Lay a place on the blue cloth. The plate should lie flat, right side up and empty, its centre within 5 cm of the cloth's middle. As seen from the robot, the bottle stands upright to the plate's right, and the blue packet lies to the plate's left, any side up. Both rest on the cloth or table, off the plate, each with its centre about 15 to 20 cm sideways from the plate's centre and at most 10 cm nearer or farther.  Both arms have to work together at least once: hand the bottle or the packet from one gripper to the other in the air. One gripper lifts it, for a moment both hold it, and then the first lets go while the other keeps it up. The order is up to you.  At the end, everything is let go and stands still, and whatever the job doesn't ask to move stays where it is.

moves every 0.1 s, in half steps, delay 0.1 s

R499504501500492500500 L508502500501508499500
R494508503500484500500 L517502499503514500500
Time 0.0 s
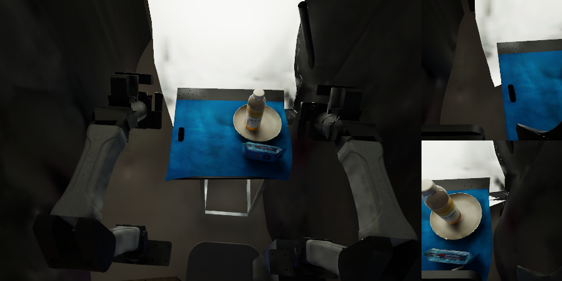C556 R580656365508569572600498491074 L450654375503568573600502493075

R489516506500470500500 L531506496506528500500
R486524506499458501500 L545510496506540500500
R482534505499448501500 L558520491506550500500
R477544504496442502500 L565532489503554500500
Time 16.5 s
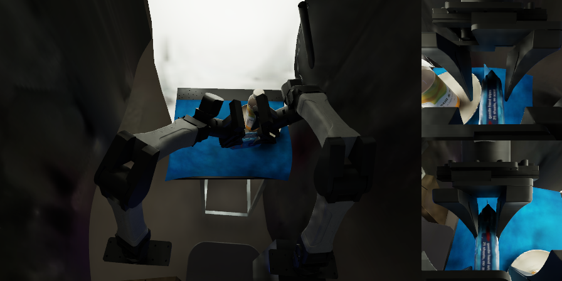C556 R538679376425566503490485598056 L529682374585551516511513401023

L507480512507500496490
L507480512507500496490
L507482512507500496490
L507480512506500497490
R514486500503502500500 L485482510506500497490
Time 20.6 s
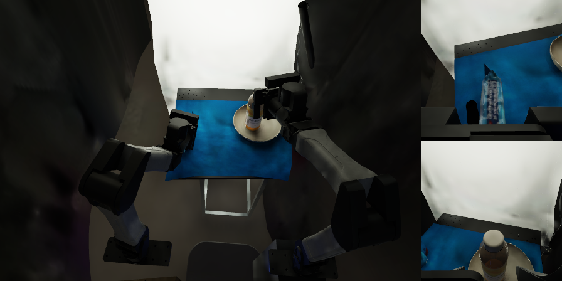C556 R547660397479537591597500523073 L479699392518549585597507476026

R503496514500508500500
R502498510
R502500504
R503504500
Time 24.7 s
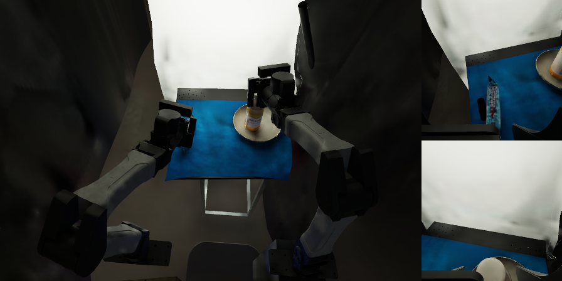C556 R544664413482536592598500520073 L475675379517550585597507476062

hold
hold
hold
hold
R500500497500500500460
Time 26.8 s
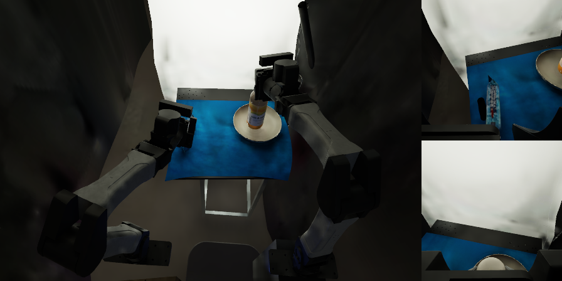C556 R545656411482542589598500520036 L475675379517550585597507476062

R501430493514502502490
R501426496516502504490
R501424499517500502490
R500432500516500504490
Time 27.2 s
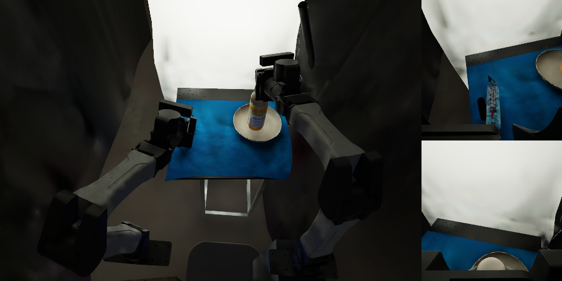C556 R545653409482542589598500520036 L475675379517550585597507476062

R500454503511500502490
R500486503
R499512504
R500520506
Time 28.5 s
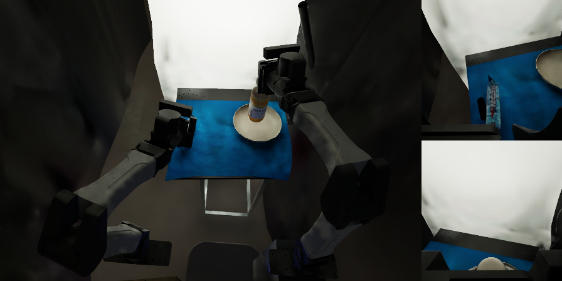C556 R545647410482537591598500520036 L475675379517550585597507476062

hold
hold
R508494488 L507502501503506506493
R515486475 L514504502505512510493
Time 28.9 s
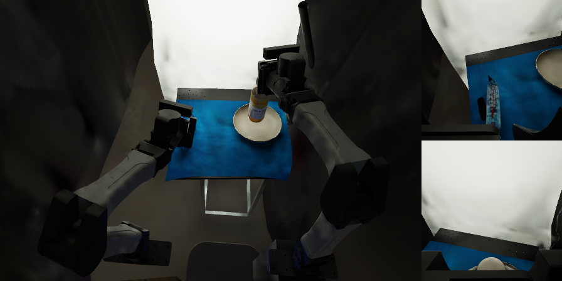C556 R545647410482537591598500520036 L476675379517550585597507476057

R530474454 L524510506506524520492
R542454432 L534514507507532528495
R535442437507500501490 L527514503506528525500
R535438428507498501490 L528510502508528524495
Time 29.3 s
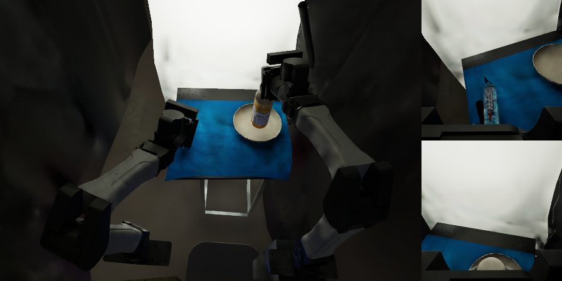C556 R551648405484539591598500517036 L479677381521550584593517467050

R534452420507496501490 L528502505509530522492
R540476408 L531508505509532522500
R545494405 L533512503508532524494
R542502408499494499490 L534510505509534525492
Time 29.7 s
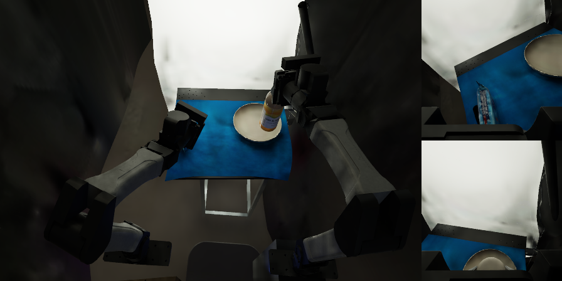C556 R557644394485536592599500516036 L482678382526549583586526457035

R538510410499492499490 L535508503509534525500
R531524417500492500490 L534508505509534525494
R527536421500492500490 L536506506509534525492
R522542430500492500490 L536506506509534525500
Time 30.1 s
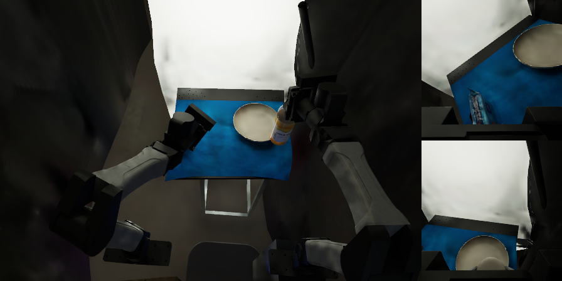C556 R565650381485538591599500516036 L487680383532551580576537446027

R514544450504492501490 L541508506509538528500
R506542467508492500490 L544510506512542531500
R498534484513492501490 L548512507512544534500
R494524495513492501490 L548514507514546535500
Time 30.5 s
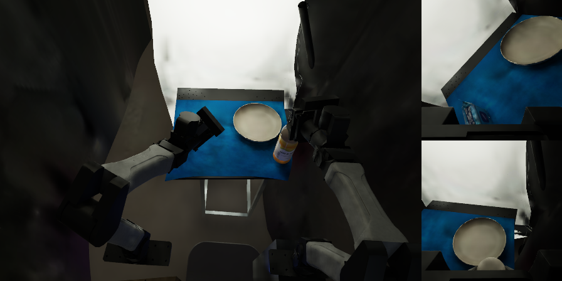C556 R568664374485542589599501516036 L492682384538552576560548436028

R494506500516492501490 L548512507512548536500
R494504500511494500490 L547512506512548536500
R496504496506494500490 L547512506512548536500
R496504493 L547518503511548538500
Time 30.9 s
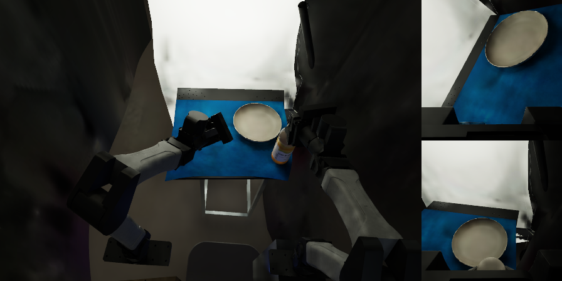C556 R568665375483536592598500518036 L499683386545554571538560430028

R495504490 L544524500510548539500
R495504490 L542530496508548541500
R495504490 L539532493506548541500
R495504490 L539534490504548542500
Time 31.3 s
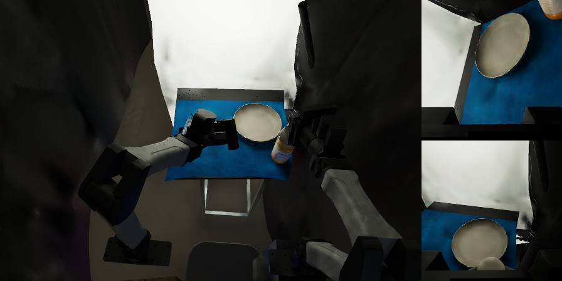C556 R568665375483536592598500518036 L507685389550557565513570429028

R497504492 L539536490504548542500
R497504492 L538538489504548542500
R497504492 L538540489504548542500
R498504493 L536540488503548544500
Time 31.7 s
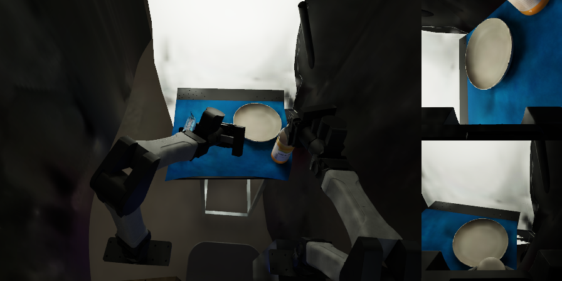C556 R568665375482535592598500520036 L513687390552563558486573433028

R498504496 L536540488503548544500
R498504496 L538540486503548544500
R500504497 L539548490503544541500
R500504497 L537552493501540537500
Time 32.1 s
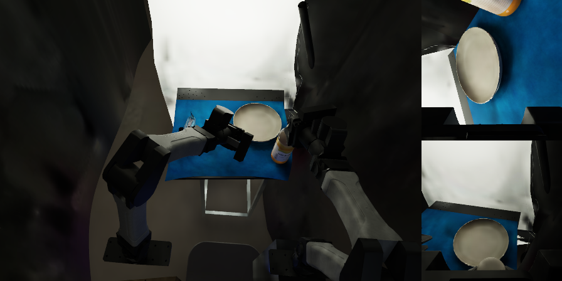C556 R568665375481535592598500520036 L520690392552568551461572443028

R500504497 L531552493498534531500
R500504497 L521546489497526527500
R500504497 L517538488496518519500
R500504497 L514534488495514514500
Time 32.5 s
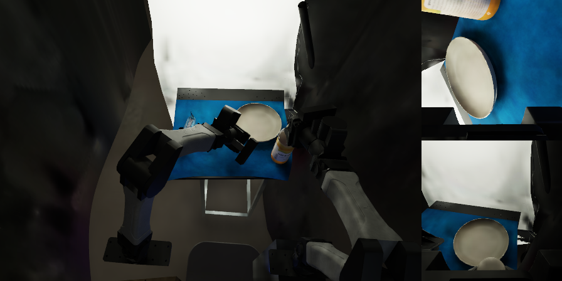C556 R568665375481535592598500520036 L525695394550573547448569449028

R500504497 L511534491495510511500
L510534493493508510500
L508532491495506509500
L508532491493506507500
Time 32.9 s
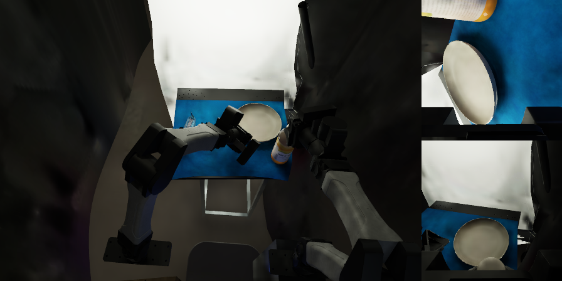C556 R568665374481536592598500520036 L527697395550574546446568450028

L508530491493506507500
L507524490495506506500
L504520487495506506500
L502518486495506506500
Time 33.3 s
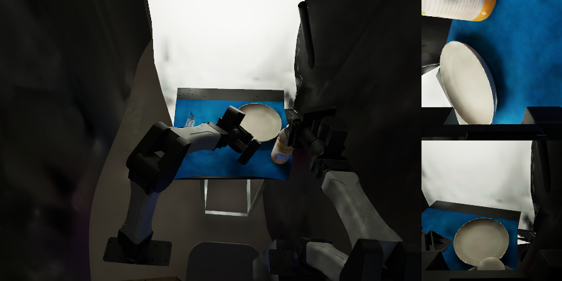C556 R568665374481536592598500520036 L528698396550574545445567450028

L502518486495506506500
L502518486495506506500
L501520484495506506500
L501520484495506506500
L501516487495504506500
L498512490496502504500
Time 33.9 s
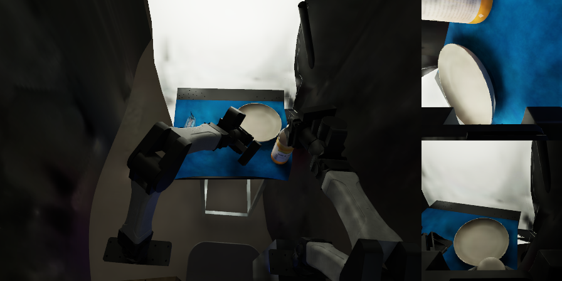C556 R568665374481536592598500520036 L528700395549576543443565450028

L497506494
hold
hold
hold
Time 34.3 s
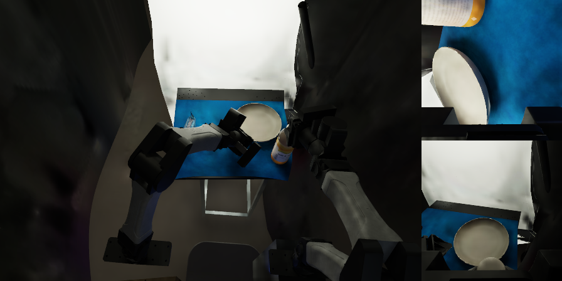C556 R568665374481536592598500520036 L528701394548577542442564450028

R500502500500502500538 L507502504
R500502500500502500538 L513504507
R500500500500502500531 L519508509
R502494504504502498509 L519508509
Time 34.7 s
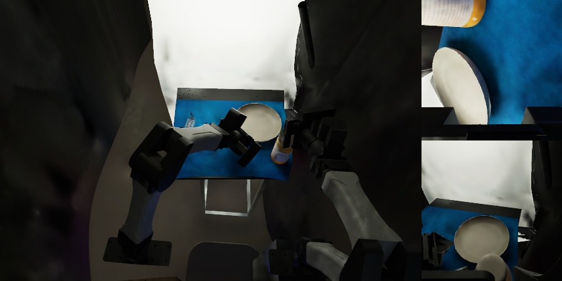C556 R567667373481538591598501520075 L529702395549577542442564450028

R505478489 L514508508
R510466471 L512506508
R515454449 L509502508
R521452434 L507502507
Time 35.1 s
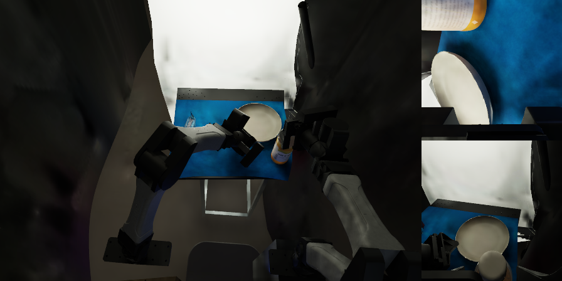C556 R568662370482535592598500519074 L531703395549577541441564451028

R519460430 L506500505
R523468431494496500500 L504502507
R526472437494492500500 L504502507
R527470448496492499500 L504502507
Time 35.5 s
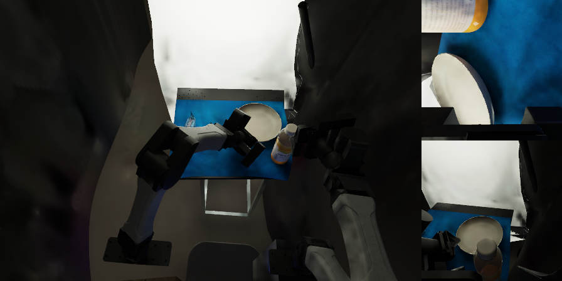C556 R574657359486536592599502515074 L532703396549577541441564451028

R516466457500488497500 L503500506
R501472473501486496500 L502500504
R501474479503488497500 L500500506
R502474483503488497500 L500500506
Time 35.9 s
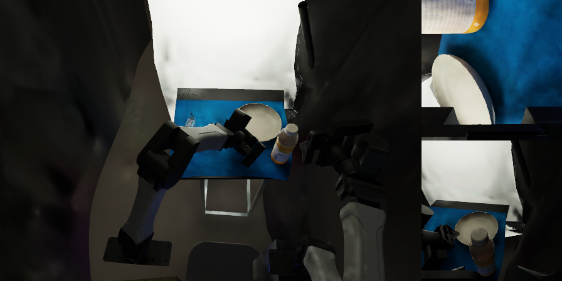C556 R578655353485537591599503516074 L533704396549577541441564451028

R508470483504492496500 L500500506
R507468487507492496500 L500500506
R502468489508490494500 L502500504
R504468490508490494500 L500500506
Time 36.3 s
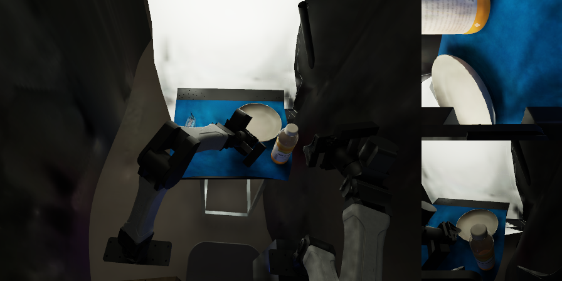C556 R580654349484538591599504516074 L533704396549577541442564450028

R505468491508492494500 L502500504
R503468497508492494500 L502498504
R500472500508492494500 L503498506
R497474503508492494500 L504500504
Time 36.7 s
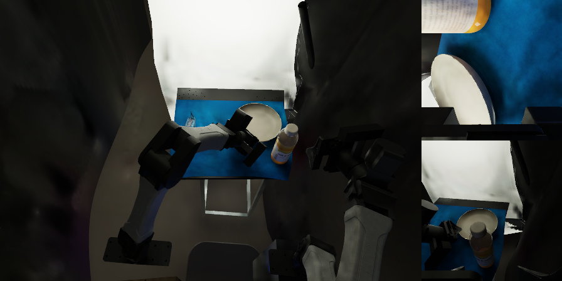C556 R580653348483538591599504517074 L534704396549577541442564450028

R499474504508494494500 L504500504
R500474506508494494500
R500474506508496494500
R500476506507496493500 L499498504
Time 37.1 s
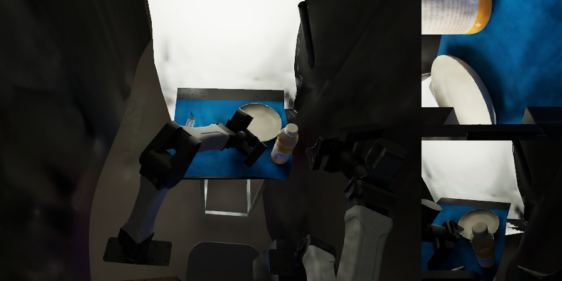C556 R580651348482537591598503518074 L534705396549577541442564450028

R502486504504498496500 L499498504
R500494503 L499498504
hold
hold
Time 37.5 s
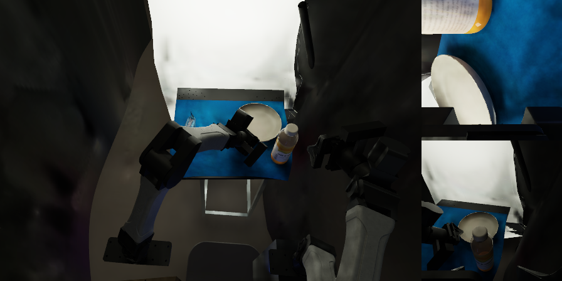C556 R580650348482536592598501519074 L534705396549577542442564450028

hold
L500498503501500499472
L500498503501500499472
L500498503501500499487
L501496501
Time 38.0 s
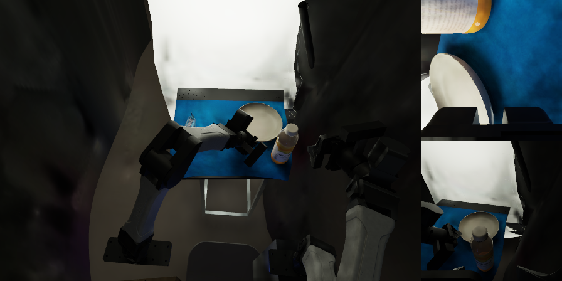C556 R580650348482536592598501519074 L534705396548577542442564450004

L500494503
L501494501
L497480500
L493464496
L486436489
L480408484
L481410482
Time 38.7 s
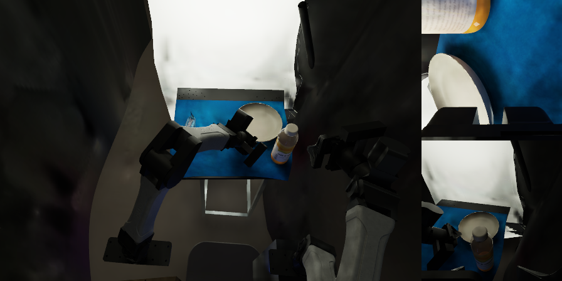C556 R580650348482536592598501519074 L533704395547578541441562449004

L488418489
L493440496
L493460493
L491464495
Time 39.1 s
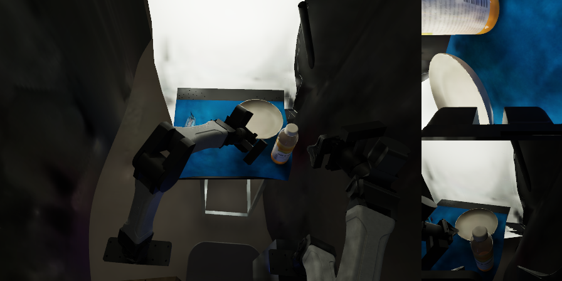C556 R580650349482536592598501519074 L532698395548577541441563449004

L494462497
L496462499
L499466501
L500478503
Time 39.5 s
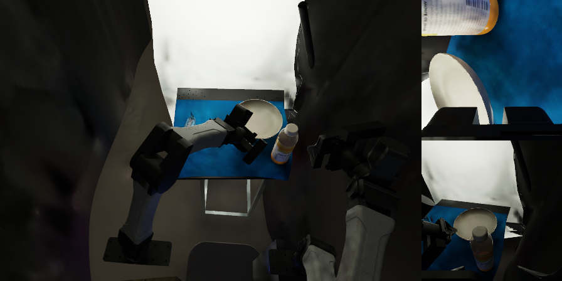C556 R580650349482536592598501519074 L532694394549577542442564450004

L499494501
L499506501
L500508500
L501506499
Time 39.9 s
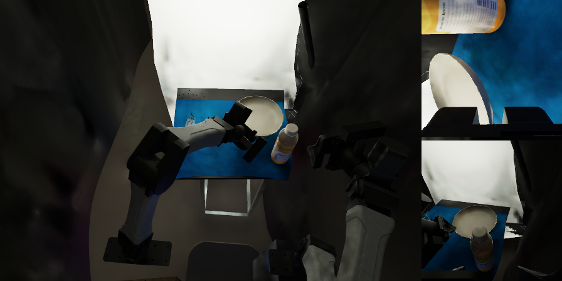C556 R580650349482536592598501519074 L531693394549576543443565450004

L503506500
L503506500
L503506500
L503506500
L503506500
L501506499
L501506499
L501506499
L501506499
L501506499
L501504499
L501506499
L490494490
L478484482
L455474466
L432464453
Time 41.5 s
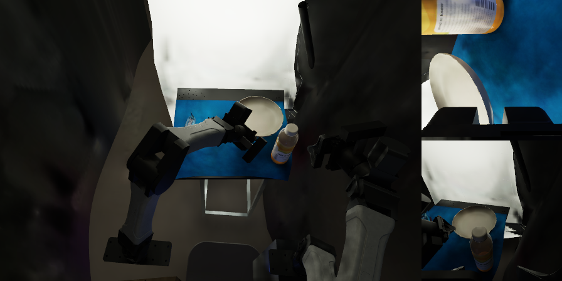C556 R581650349482536592598501519074 L530693393549577541441564450004

L436458460
L439470462
L438492458
L430516446
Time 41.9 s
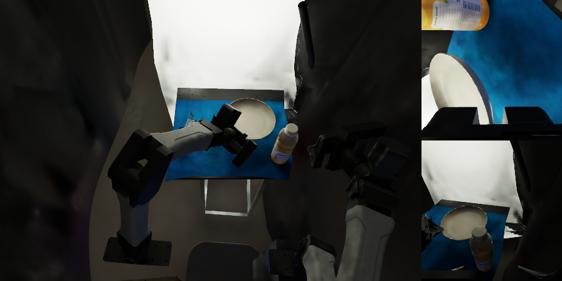C556 R581650349482536592598501519074 L520690386548577541441563449004

L438530455
L457526473507500496497
L476518488511502491497
L484508496514502491497
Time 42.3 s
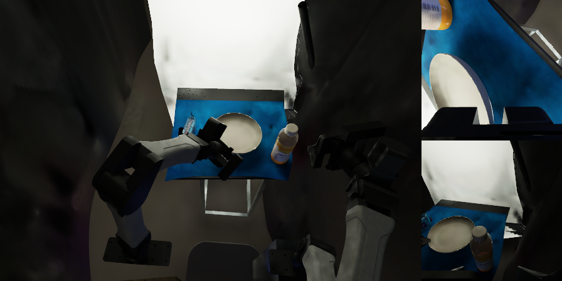C556 R581650349482536592598501519074 L509700378545581537439559446004

L489496500515502490497
L496492504515500490497
L500490508512500490497
L503492508511500491497
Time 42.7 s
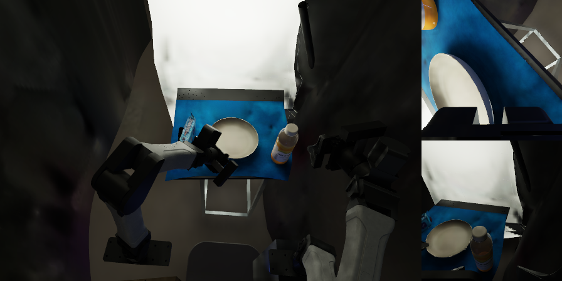C556 R581650349482536592598501519074 L507704376546580539440560448004

L503496508510500493497
L500504506508500494497
L497512503506500497497
L496518499
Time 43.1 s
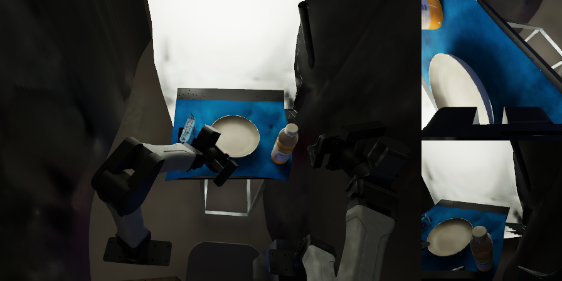C556 R581650349482536592598501519074 L508703377549577541441564450004

L496518499
L496518499
L494518497
L494516497
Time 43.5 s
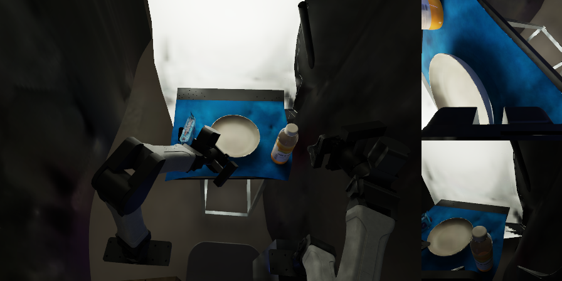C556 R581650349482536592598501519074 L508703378549576542442565451004

L494516497
L494516497
L494516497
L496510499
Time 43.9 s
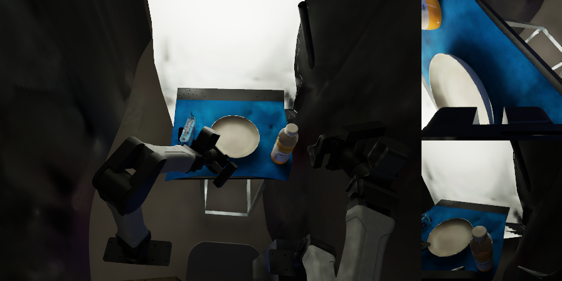C556 R581650349482536592598501519074 L508705377549577542441564451004

hold
hold
hold
hold
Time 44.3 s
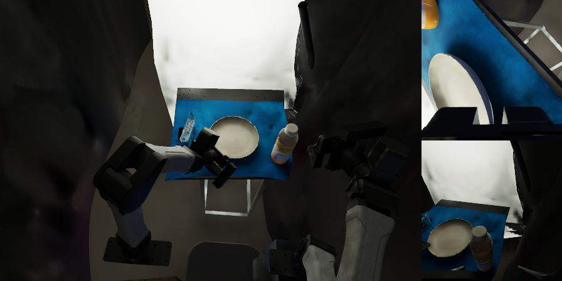C556 R581650349482536592598501519074 L508705377549576542442565451004

hold
hold
L499500499500500500517
L499500499500500500517
L499500499500500500515
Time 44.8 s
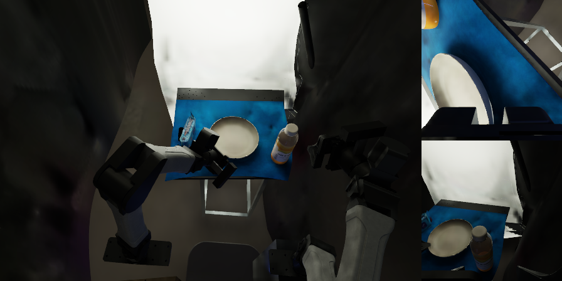C556 R581650349482536592598501519074 L508704378550575543442566452023

L496504496
L496506493
L496506493
L496508493
L485492483
L475474477
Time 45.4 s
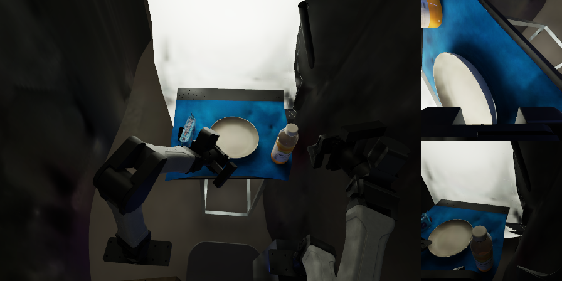C556 R581650349482536592598501519074 L508705378550575543442566452021

L462438464
L455398460
L455374458
L453376453
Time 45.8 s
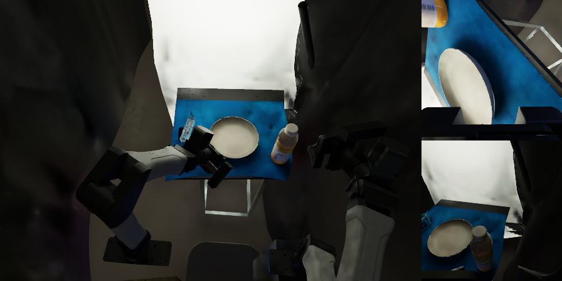C556 R581650349482536592598501519074 L502692374550574545443567452021

L468426461493502504500
L484464474490502505500
L495488485492502503500
L497492489494502503500
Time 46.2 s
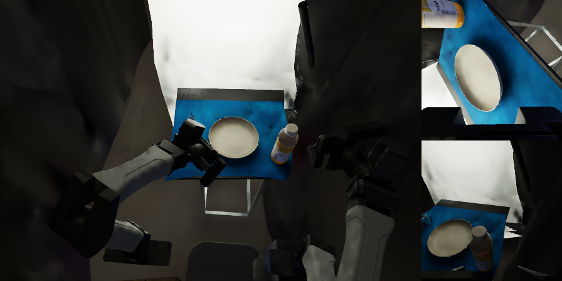C556 R581650349482536592598501519074 L498685369549576543442565451021

L500484497
L501480501
L504478504
L506478505
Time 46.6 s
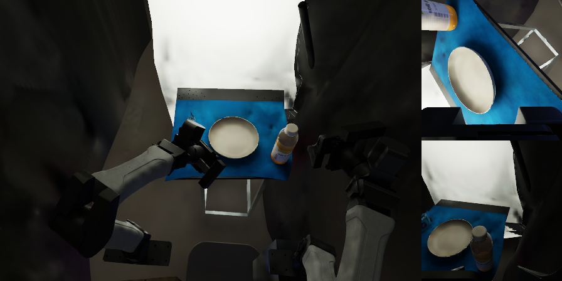C556 R581650349482536592598501519074 L497685368548577541441563450021

L503484503
L501490501
L500494500
hold
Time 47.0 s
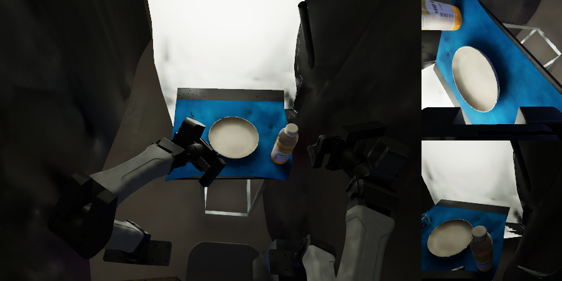C556 R581650349482536592598501519074 L497683369549576542442564451021

hold
hold
hold
hold
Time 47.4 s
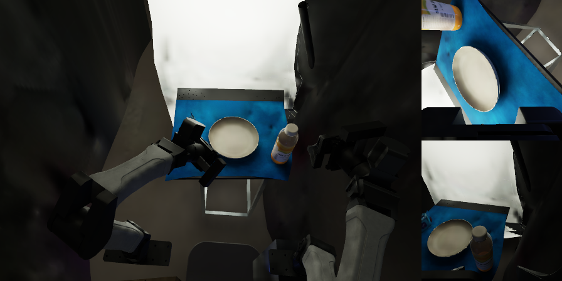C556 R581650349482536592598501519074 L497683369549576542442565451021

hold
hold
hold
hold
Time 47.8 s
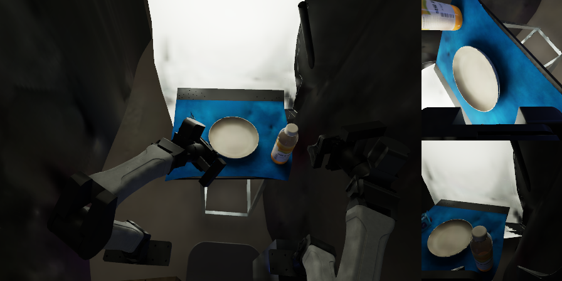C556 R581650349482536592598501519074 L497683369549576542442565451021

hold
hold
hold
hold
